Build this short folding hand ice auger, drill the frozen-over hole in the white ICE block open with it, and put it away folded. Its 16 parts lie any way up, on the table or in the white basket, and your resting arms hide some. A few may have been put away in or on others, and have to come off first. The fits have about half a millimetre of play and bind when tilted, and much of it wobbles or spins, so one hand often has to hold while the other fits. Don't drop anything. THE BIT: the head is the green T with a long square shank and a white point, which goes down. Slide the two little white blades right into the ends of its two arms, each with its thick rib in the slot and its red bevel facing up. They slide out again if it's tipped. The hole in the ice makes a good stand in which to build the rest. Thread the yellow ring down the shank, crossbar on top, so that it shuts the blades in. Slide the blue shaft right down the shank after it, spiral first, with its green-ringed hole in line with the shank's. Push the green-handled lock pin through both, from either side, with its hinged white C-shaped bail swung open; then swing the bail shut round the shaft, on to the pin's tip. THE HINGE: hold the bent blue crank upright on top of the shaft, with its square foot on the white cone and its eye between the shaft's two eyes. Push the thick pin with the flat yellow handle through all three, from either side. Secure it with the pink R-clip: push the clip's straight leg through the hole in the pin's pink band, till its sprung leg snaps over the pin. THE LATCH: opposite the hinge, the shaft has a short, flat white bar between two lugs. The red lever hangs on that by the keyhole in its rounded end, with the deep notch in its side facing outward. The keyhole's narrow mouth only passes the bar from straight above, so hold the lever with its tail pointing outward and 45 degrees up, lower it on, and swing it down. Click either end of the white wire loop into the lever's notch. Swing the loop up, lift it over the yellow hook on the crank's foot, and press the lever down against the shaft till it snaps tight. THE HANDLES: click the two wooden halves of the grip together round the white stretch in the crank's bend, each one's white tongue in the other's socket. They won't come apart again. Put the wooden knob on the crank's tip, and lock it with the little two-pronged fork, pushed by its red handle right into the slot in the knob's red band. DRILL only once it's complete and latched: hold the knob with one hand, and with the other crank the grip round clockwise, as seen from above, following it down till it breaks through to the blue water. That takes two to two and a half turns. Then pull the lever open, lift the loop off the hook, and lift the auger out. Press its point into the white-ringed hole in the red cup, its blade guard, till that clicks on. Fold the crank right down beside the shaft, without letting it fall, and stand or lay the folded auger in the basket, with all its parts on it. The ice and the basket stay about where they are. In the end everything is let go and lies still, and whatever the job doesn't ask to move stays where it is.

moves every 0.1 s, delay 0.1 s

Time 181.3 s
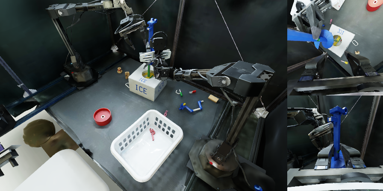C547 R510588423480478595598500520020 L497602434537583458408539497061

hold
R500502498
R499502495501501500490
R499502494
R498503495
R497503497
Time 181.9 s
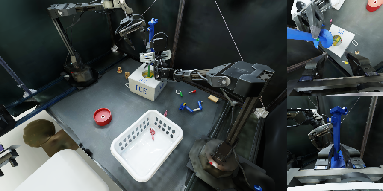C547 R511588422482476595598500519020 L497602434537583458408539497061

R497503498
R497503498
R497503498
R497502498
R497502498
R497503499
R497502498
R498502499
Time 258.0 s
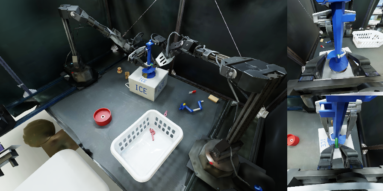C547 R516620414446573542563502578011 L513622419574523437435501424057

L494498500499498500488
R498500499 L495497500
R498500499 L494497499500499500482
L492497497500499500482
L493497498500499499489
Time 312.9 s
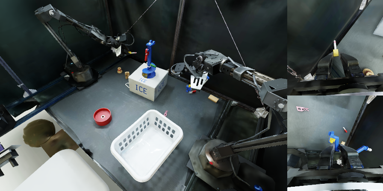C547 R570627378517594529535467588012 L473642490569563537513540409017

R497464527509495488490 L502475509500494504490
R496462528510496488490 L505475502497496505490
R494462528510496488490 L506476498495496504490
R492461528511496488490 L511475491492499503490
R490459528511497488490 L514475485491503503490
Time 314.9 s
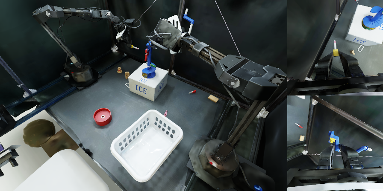C547 R551580412556549567491423563012 L480620471556583496483507402017

R478464509514501495490 L516474477495511494490
R472460509516501494490 L517471474494513493490
R479467505513501496490 L514476481496509494490
R476470503514501497490 L514475480496509494490
R473469504516502496490 L514473477495511493490
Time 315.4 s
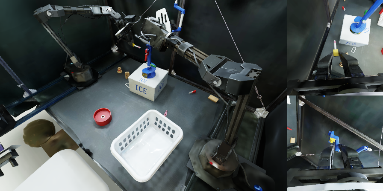C547 R541571416560534573483416552012 L484613464558579482470500404017

R465468503517502495490 L515470474494513493490
R475472500513501497490 L512476480496510494490
R474480498513501498490 L512475480496510493490
R471485498515502497490 L513471476496511492490
R463489498516502496490 L513468474495513491490
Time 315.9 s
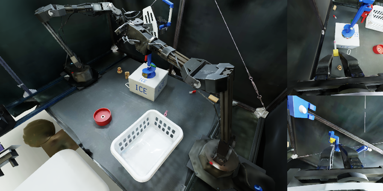C547 R528567418563518575477411540012 L487606457559574469457496410017

R474486496512500498490 L511475480497510493490
R481498495509500499490 L512472477496511492490
R488507496509501500490 L513469472496513491490
R489509497508501499490 L513470472496512492490
R493509496506500499490 L514474473496510493490
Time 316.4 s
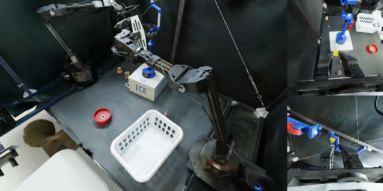C547 R517572419565507576474408530012 L490598449559567455443496418017

R498505496504500500490 L515477475497508493490
R501503497504500500490 L514480477498506494490
R501501496504500501490 L512481479498506494490
R501499496503499501490 L510483484498504495490
R501497496 L510485487499503496490
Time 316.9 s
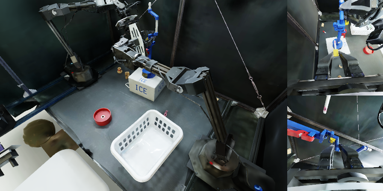C547 R516577418565502576472408527012 L494593442558563448436496424017

R500497497 L510487488499502496490
R501497497 L511488487499502497490
R501497497 L511488487499501497490
R501497497 L510488487499501497490
R501497497 L509489488499501497490
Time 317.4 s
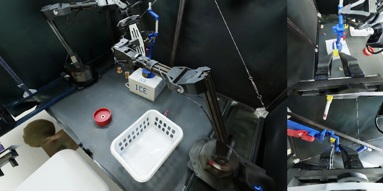C547 R516577418565502576472408526012 L497593439558562447434496425017

R501497497 L507489490500501497490
R500497498 L506489493500501497490
R500497498 L505489493499501497490
R500498498 L504488493499501497490
R500498498 L504488493499501497490
R500498498 L504488493499501497490
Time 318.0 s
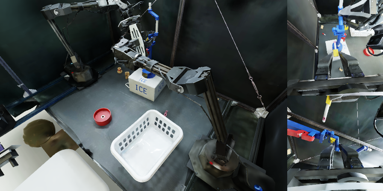C547 R516577418565502576472408526012 L498592438558562447434497425017

R500498498 L503492494
R500497498 L502495497
R500497498 L501497499
R500497498
R500497498
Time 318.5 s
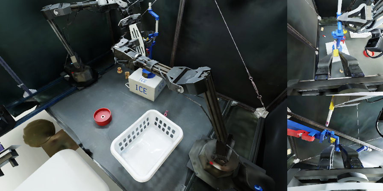C547 R516577418565502576472408526012 L499590437559560446434498425017

R500497498
R500497498
R500493498
R500488498
R502489495502499502490
R503489492504498503490
R503490491504497503490
R503490492504498502490
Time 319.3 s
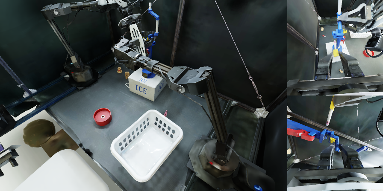C547 R516577418564502576472408526012 L499590437559560446434498425017

R502490495503498502490
R502490496502499502490
R501490496
R501489496502499502490
R501490496
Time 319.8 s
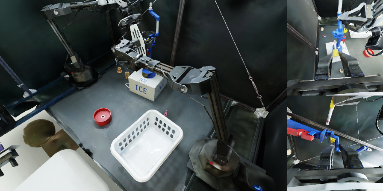C547 R516577417563502577472407525012 L499590437559560446434498425017

R501491497
R502492498
R501494499
R500496499
hold
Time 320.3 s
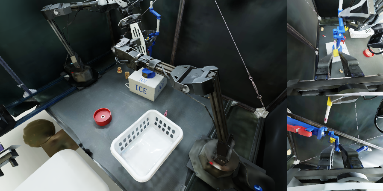C547 R517575416563502578473407524012 L499590437559560446434498425017

hold
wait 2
R500502500501501500490
R499506500
R499508500500502499490
R498508501
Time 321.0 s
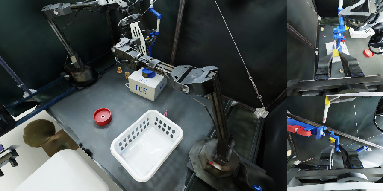C547 R517575416563501578474406522012 L499590437559560446434498425017

R497507501
R497507502
R497506502
R497506502
R498504502
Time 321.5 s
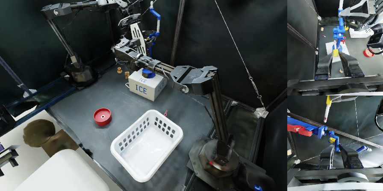C547 R517576416564501577474406523012 L499590437559560446434498425017

R499502501
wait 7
R501501500
R501502500
R500503500
R500504500
R501504500
R501505500
R500507501
R501507500
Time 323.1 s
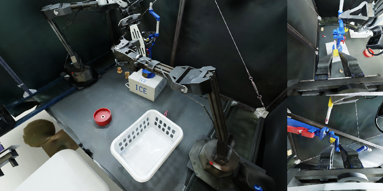C547 R516577416564501577474406523012 L499590437559560446434498425017

R501507500
R501506500
R501505500
R501505500
R501505500
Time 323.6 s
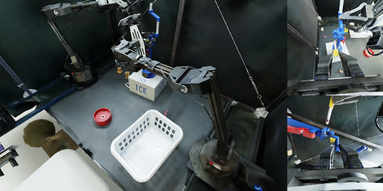C547 R516577416564501577474406523012 L499590437559560446434498425017

R500503500
hold
hold
hold
hold
hold
R500501500
R500501500
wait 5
R500500501
R501499501
hold
hold
R501501500
R501503500
R501504500
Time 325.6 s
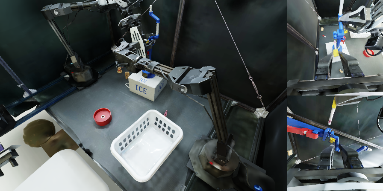C547 R516579416564501577473407523012 L499590437559560446434498425017

R500505500
R500505500
R500506500
R500505500
R500503500
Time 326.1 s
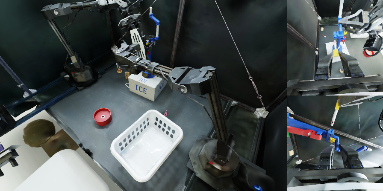C547 R516581416564501577473406523012 L499590437559560446434498425017

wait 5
L501499497
L501497494500499500490
L502496493
L502495493501498500490
L501494495
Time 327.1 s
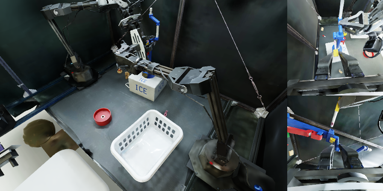C547 R517581416564500577473406523012 L500590435559561447435497424017

L500495497
L499495498
L499495499
L499495499
L499495498
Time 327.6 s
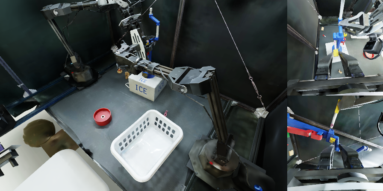C547 R517581416564500577473406523012 L500590435559561448436497424017

L499497498
L500498500
L500499500
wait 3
L500501499
L501501499
L502501499
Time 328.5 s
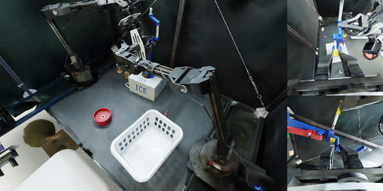C547 R517581416564500577473406523012 L500589434560561448435498424017

hold
L500501500
L501501500
L502501499
L503501499
L503501498
L503503499
L504503499
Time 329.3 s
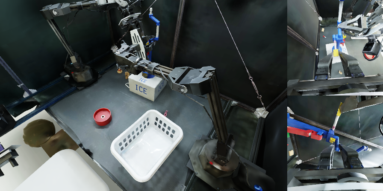C547 R517581416564500577473406523012 L500588434560561448435499424017

L504503499
L504504498
L504503498
L503503498
L503504498
L503503498
L503503498
L502503498
L501502499
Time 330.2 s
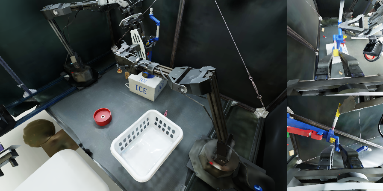C547 R517581416564500576474406523012 L501589433560561448436498424017

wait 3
L500500500
L501500499
L503500498
L505500497
L505500496
L505500496
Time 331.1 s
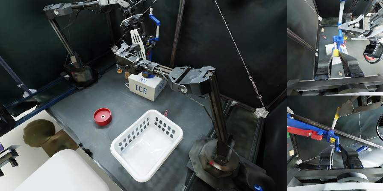C547 R517581416564500576474406523012 L503589432560561448435498424017

L506500496
L506500495
L506501496
L505501496
L505500496
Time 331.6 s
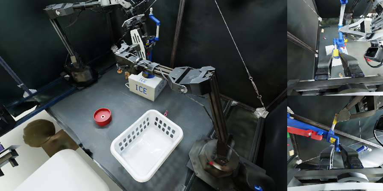C547 R517581416564500576474406523012 L505589430560561448435498424017

L506500496
L506500495
L505501496
L505501496
L505500496
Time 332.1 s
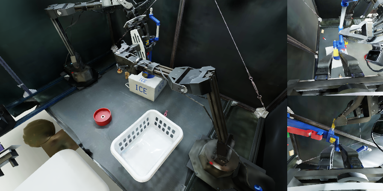C547 R517581416564500577474406523012 L507589428560561448435498424017

L506500496
L506500496
L506501496
L506501495
L500500500
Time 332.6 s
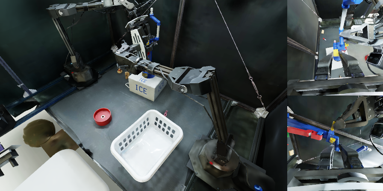C547 R517581416565500576474406523012 L510589427560561448436498424017

R497501501 L500500500
R496501500
R496501500
R496501500500498500518
R496501500500498500518
R496500500500499500513
R499494499
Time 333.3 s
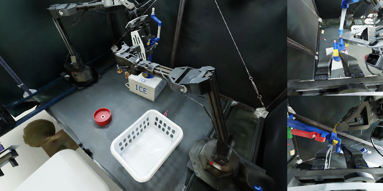C547 R517584416564502576473407525028 L510589427560561448435498424017

R500492499
R501492499
R501492499
R501493499
R501495500
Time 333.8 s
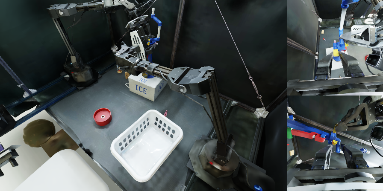C547 R516583416564501577473407524029 L510589427560561448435498424017

R500497500
R501498500
hold
hold
R495499493
R489499485
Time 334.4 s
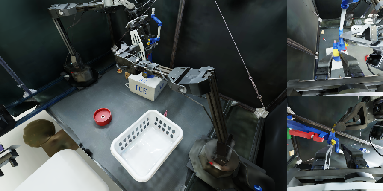C547 R516582416564501577473406523029 L510589427560561448435498424017

R483499480
R480500478
R484509480499498506500
R487518481498498511500
R496526486497498517500
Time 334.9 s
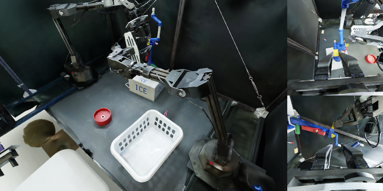C547 R510582407563503577477405523029 L510589427560561448435498424017

R504529488497498520500
R509530491496499521500
R511532491496500521500
R512534491495502521500
R514534491495503521500
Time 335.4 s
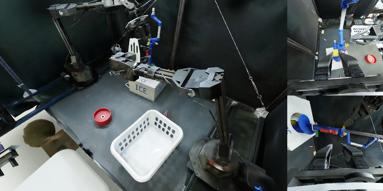C547 R510594402557525578507404526029 L510589427560561448435498424017

R515534489495505521500
R516534489495506521500
R516534487495507521500
R515535486495507520500
R515534485495508519500
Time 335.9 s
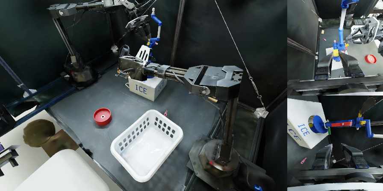C547 R515606397550547572541413528029 L510589427560561448435498424017

R515535484495509519500
R515534482495511519500
R514534481495511519500
R514533480495512518500
R514533480494513517500
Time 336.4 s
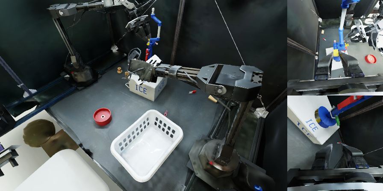C547 R520618389543565563569432524029 L510589427560561448435498424017

R514532479494514517500
R513533478494514517500
R512532477494514516500
R512532477494515516500
R512532477494515515500
